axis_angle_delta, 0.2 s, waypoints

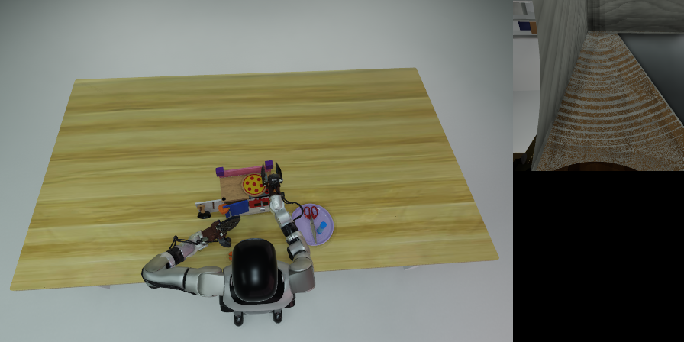R 455 -71 262, 98 11 16, -11 99 -1, 46. L 228 60 277, 40 -90 19, -49 -4 87, 45. Camera -110 -7 1299, 46 -1 -89, -4 -100 -1

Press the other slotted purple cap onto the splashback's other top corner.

right position: 0.1 0.0 0.5; rotation: 0.30 -0.95 -0.08 1.4; gripper: 4.8
left position: 0.0 0.0 0.0; gripper: 4.6
